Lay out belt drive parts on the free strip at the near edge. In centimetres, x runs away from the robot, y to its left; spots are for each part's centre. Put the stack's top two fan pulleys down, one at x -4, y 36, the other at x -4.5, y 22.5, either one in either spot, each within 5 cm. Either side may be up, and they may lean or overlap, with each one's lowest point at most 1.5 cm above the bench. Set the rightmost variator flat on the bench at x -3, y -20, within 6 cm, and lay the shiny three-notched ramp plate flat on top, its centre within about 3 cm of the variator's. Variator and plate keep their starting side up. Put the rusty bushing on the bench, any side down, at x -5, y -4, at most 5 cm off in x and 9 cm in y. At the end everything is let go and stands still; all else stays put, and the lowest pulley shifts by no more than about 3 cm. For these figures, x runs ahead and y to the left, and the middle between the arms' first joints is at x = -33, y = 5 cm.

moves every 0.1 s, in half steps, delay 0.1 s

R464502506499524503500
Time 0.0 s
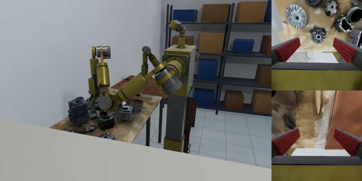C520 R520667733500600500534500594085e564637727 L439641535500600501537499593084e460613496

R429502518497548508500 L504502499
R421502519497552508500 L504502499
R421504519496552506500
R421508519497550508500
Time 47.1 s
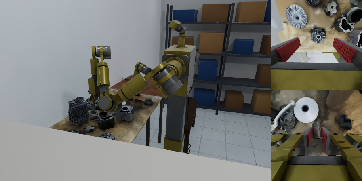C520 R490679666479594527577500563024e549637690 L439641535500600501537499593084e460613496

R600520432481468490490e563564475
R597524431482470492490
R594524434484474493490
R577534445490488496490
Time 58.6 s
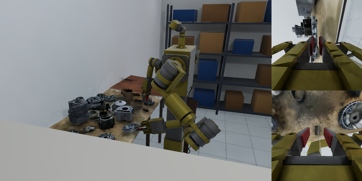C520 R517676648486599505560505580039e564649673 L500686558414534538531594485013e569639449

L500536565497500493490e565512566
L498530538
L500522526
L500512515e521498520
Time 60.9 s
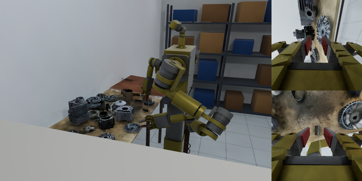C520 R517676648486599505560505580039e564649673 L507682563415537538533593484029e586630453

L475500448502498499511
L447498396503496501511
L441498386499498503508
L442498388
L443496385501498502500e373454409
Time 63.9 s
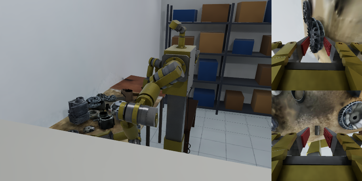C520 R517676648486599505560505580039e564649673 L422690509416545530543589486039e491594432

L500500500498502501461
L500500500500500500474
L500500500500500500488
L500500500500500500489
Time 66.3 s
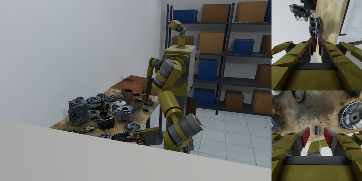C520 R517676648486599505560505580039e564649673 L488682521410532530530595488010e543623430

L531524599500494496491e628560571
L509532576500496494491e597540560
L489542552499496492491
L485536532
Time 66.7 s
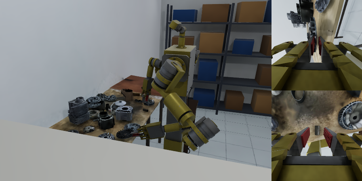C520 R517676648486599505560505580039e564649673 L492688537411536528534593489011e562634440

L486526519
L492514507e519500510
L496502501e520492503
hold
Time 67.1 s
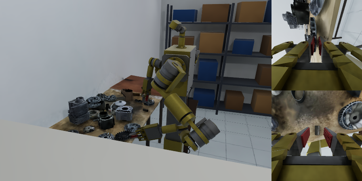C520 R517676648486599505560505580039e564649673 L489693540411537527535593488011e565637445

hold
hold
L504500499500500500520
L504500500500500500520
L510500498500500500518
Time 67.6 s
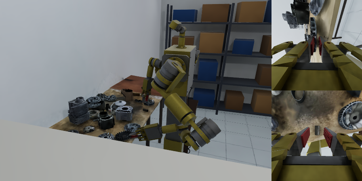C520 R517676648486599505560505580039e564649673 L489693540411537527535593488025e567636445

L513500495500500500505e523486497
L530498490e533478495
L547496483
L535460490502500506500
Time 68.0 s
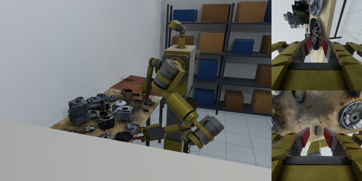C520 R517676648486599505560505580039e564649673 L495692538411537527535593489029e570633444

L517422495504502511500
L508450499502502506500
L504490500e513490501
Le512496504
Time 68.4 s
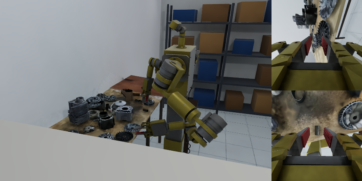C520 R517676648486599505560505580039e564649673 L498682538410532529530595490029e572630442

hold
hold
hold
hold
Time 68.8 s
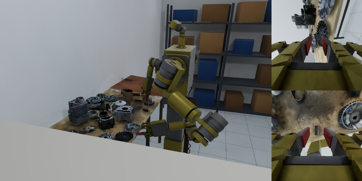C520 R517676648486599505560505580039e564649673 L498682538410532528531595490029e573629442

hold
hold
hold
hold
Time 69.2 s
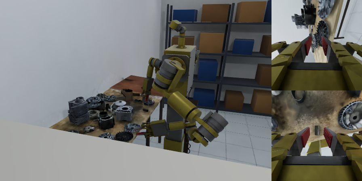C520 R517676648486599505560505580039e564649673 L498682538410532528531595490029e573629442

hold
hold
hold
hold
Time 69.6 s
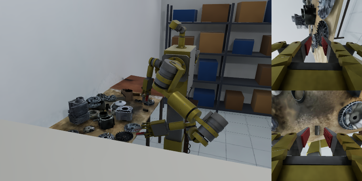C520 R517676648486599505560505580039e564649673 L498682538410532528531595490029e573629442

hold
hold
hold
hold
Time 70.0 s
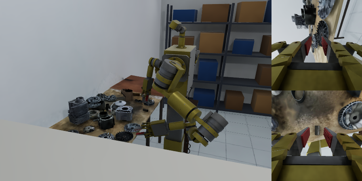C520 R517676648486599505560505580039e564649673 L498682538410532528531595490029e573629442

done
